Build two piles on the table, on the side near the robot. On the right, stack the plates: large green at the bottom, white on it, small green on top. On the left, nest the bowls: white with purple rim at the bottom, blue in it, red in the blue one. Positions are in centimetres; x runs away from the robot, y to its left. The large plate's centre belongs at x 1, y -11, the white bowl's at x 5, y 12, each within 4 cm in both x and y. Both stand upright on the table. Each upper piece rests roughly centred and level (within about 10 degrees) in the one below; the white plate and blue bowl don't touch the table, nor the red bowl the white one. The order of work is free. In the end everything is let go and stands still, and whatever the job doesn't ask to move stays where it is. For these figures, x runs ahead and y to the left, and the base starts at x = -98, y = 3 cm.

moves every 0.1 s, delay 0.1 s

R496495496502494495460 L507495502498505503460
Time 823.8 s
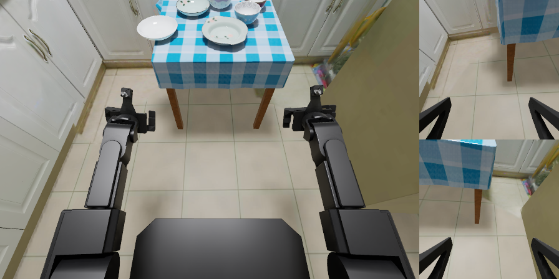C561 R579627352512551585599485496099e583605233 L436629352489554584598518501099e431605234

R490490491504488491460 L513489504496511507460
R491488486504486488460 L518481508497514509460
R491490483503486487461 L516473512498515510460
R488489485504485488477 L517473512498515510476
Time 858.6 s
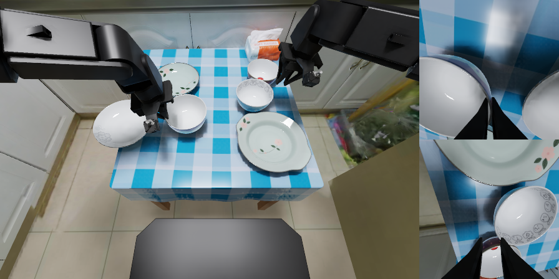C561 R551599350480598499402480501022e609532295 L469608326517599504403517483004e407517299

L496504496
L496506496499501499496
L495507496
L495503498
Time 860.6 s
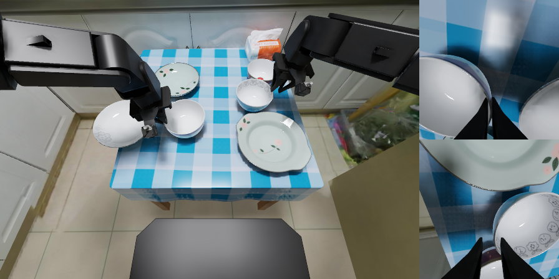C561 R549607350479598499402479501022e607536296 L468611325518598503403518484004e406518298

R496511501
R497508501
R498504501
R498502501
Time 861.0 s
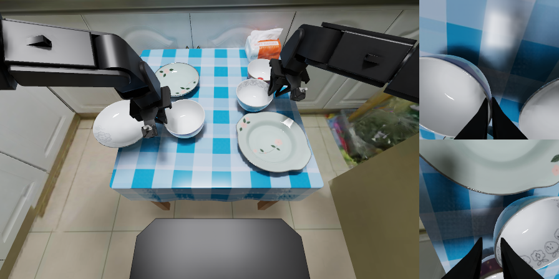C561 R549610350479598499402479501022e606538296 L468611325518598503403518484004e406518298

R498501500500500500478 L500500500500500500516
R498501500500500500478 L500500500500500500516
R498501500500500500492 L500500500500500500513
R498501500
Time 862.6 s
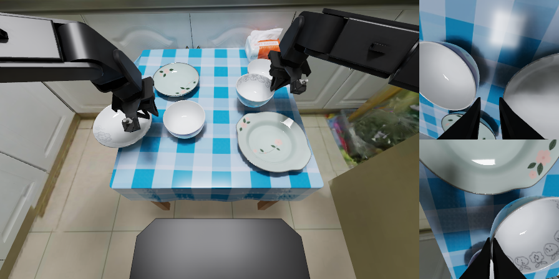C561 R546602348482598498402482504003e605534298 L461604325526597505405526485023e396513289

R468464492502497502498 L469495497501499494500
R462463493503496502498e486481512 L467497497501499495500
R460467493504497502498 L469498498501500494500
R463474490504497501498 L468498499501499494500
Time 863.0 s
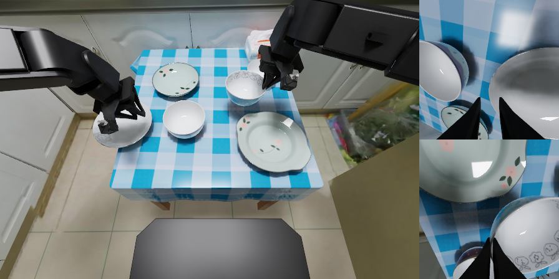C561 R534594343481598498402481505003e600532301 L451602324536593505408537487023e387513280

R463481487502497502498 L463499503501497495500
R462482487502497502498 L464500502501498495500
R461482488502498502498 L464502502501497495500
R460483487502498503498 L463503500500497494500e485507475
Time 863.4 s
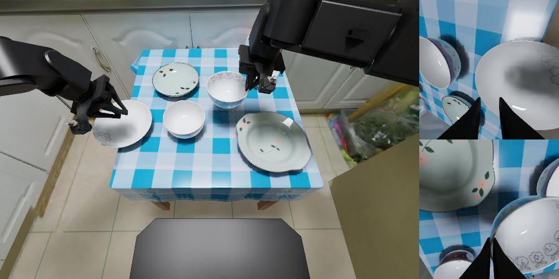C561 R521592338482598498402482504003e592532305 L439600325546589508412546488023e380513270

R460485486502498503498 L462506499500498495500e486508477
R462487485501498502498 L463505500501496494500
R463491484500497502498e473498508 L462501504502497493500
R463493484500498502498 L459501503501497492500
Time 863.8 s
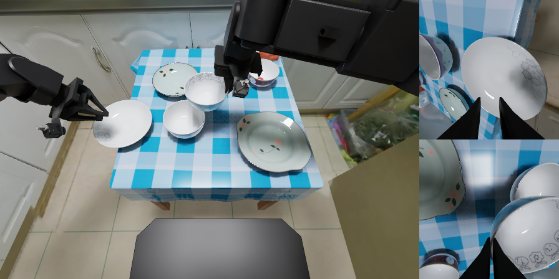C561 R507590332481598498402481503003e582533308 L427600323555583509418556490023e375514262

R473492489 L463504503500496495500
R478494492502498502498 L465504502500496496500
R484497495 L472502502500498494500
R485498494 L471504502500496495500
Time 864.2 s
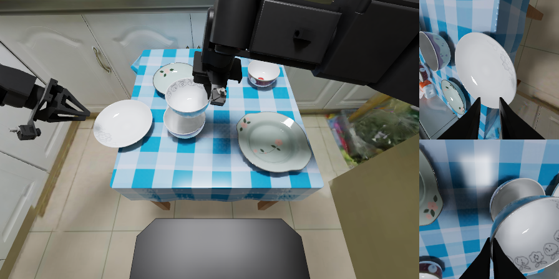C561 R499590328481598499402481502003e574535310 L415600323562578509423563490023e373516258

R488496496 L478504503500496498500
R493498500 L484506502500497498500
R497501502e500498500 L489507503501499496500
R497502501e500498500 L489511502500498497500
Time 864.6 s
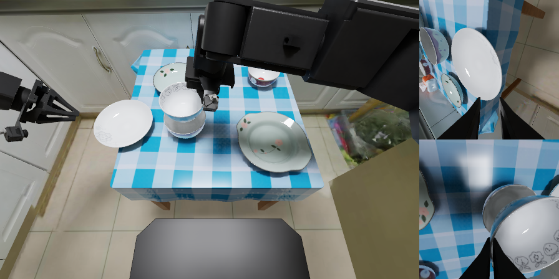C561 R495592327480598500402480501003e571536310 L409602323566575511426566490023e373517257

R499499501 L493508503
R500500503 L501505504
R500502502 L507506504
R500504501 L509508504
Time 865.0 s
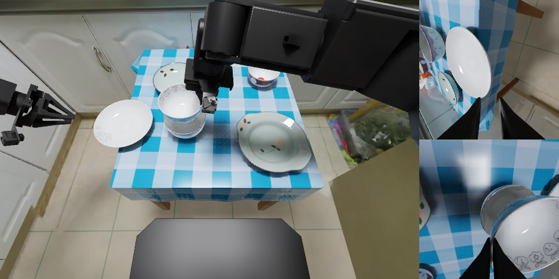C561 R495593327480598499402480501003e571537310 L406604323565575513426566488023e373518258

R501505501 L511509504
R500504502 L510507504
R501501502 L508505503
R501498502 L506504502
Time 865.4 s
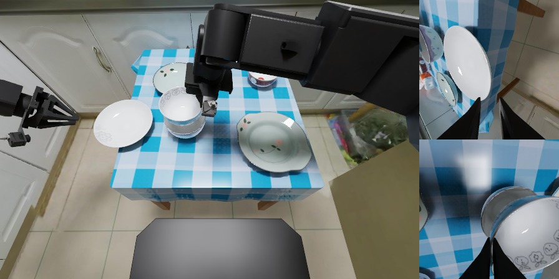C561 R495595327480598499402480501003e571539310 L407606324565575513426567488023e374519259

R500497502 L506503502
R500497502 L506503502
R500497502 L506503502
R500497502 L506503502
R500497502 L504503502
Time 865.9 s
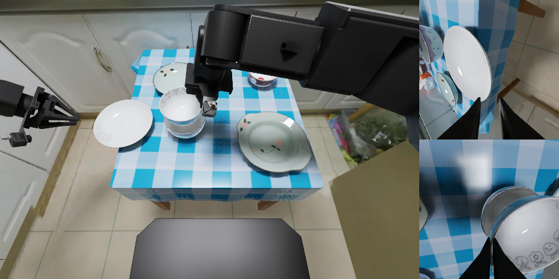C561 R495595327480598499402480501003e571539310 L408606324566574512427567488023e374519259

R500498501 L502501502
R500498501
R500498501
hold
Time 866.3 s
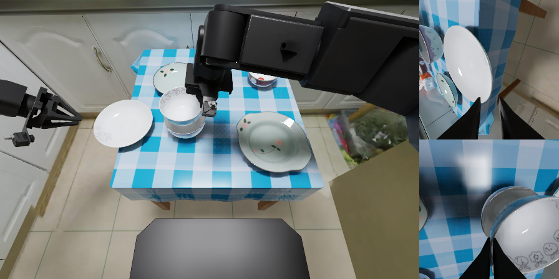C561 R495595327480598499402480501003e571539310 L409607324566574512427567488023e374520261

R500498501
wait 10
R501507501 L505507500
R502513503499500499498 L511514501
R503523501 L516519500
R503529500498501498498 L516519499
R502531496497501499498 L512516498
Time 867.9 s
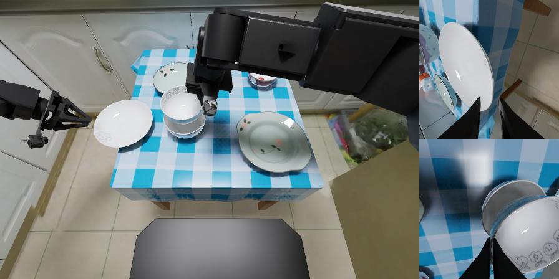C561 R495598330480598501402480500003e571540309 L414612326566574513427568488023e376523264

R501531493497501499498 L509514498
R500523493 L505510498
R499517493e497506498 L503508497
R499512494e498503500 L500505497
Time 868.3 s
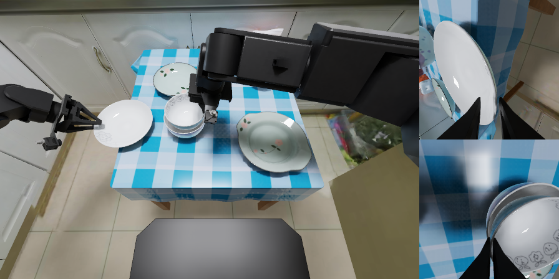C561 R495606329480598501402480501003e571544308 L418615326567573513428568489023e377525266

R500510495 L498504496
R499505498499500500518 L498503496499501501476
R499503497499500500518 L498503496499501501476
R499503497499500500514 L499503496499501500489
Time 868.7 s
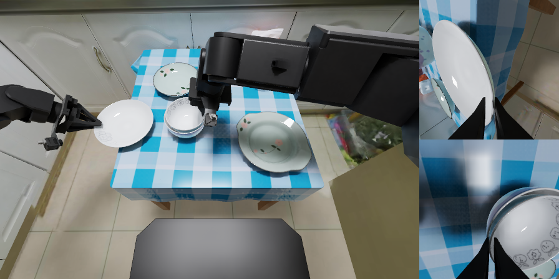C561 R496607329481598499402481501018e571544308 L417616326566574513427568488003e378525266

R499503497 L499502497
R501496497 L500492499
R503489497 L501483499
R510484503499503500506 L505469498
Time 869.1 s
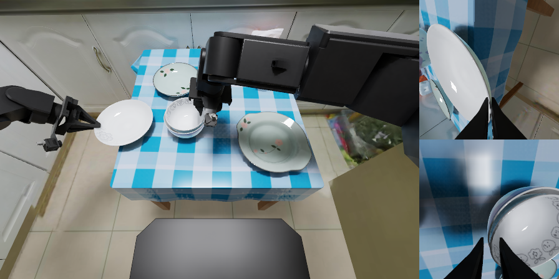C561 R496606329482598500402482502019e571543309 L417616326566575511427567487003e377524266

R515483507500505500506 L509458498
R516490507499505500500 L507462500503501499497
R520495509499506500500 L516465501503501498497
R523496511499507500500 L525466498
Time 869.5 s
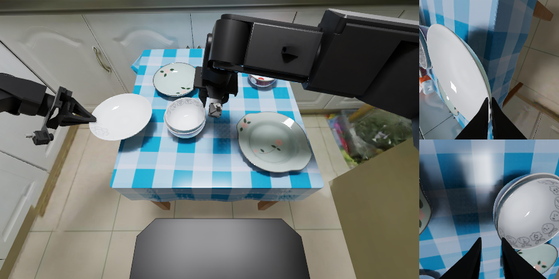C561 R500601332482598501402482507025e575539309 L420607324565576510426565484003e375519262

R528495514499509500500e522490497 L532459498504502498497
R520496510499507500500e516490499 L523467501505502498497
R520496513500506500500 L526474499504502497497
R524499513499507500500 L530480497503500498497
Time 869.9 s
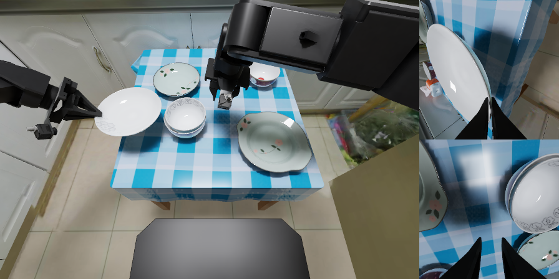C561 R507598335482598502403482514025e580536308 L428600323564576510425565485003e374516260

R532500517499510499500 L540476496503502497497e499499497
R523499513499508499500 L532477498503503497497e499500498
R520498512499507500500 L533482498504503497497
R523498513499508501500 L536492494
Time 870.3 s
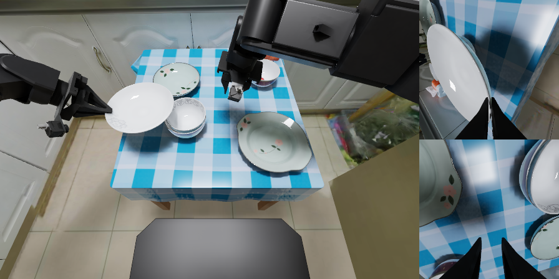C561 R515597340483598504404483522025e585535307 L437595323563576513425565485003e375516261

R531498517499510500500 L547490492501503497497
R523499512499507500500e513489497 L538489493501504496497
R521499512499507500500e511488498 L536489493501504497497
R527498516500508498500 L537491496502501498497
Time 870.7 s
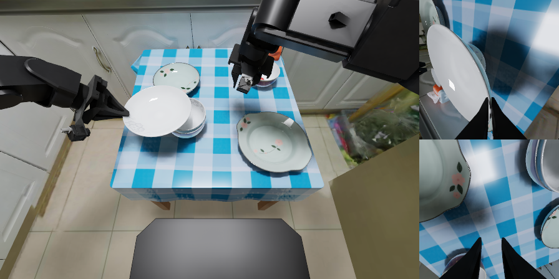C561 R521595345482598504406481530025e589532306 L449595321564576513425565485003e377517266

R534501517499510498500 L547490493502504497497
R525503510498507499500 L537489492501505496497
R524501511499507499500 L534490492501503497497
R526501513499508499500 L535492494
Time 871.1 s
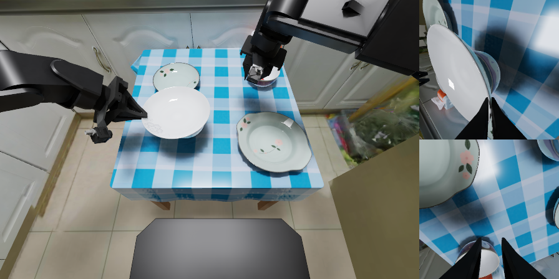C561 R529594350484598506409483538025e592530305 L461595319564576513425565485003e381518272

R532501516499510499500 L547491491501504497497
R525501512499507499500 L537490491501505496497e509510513
R524501511499507500500e508490498 L534491492501503497497e509511512
R527501513499508500500e508488498 L535492494
